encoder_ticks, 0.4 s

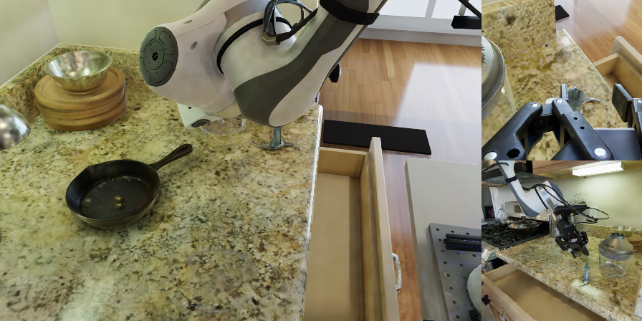R joints 3 10 -8 -133 -53 110 -35, 412 -215 109, -32 -75 -58, -91 42 -4, 49. Camera 315 467 517, 19 -77 -61, -97 -24 0
2086,2165,1957,532,1446,3301,1646,49

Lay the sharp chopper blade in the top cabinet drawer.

2087,2166,1958,526,1417,3315,1608,50
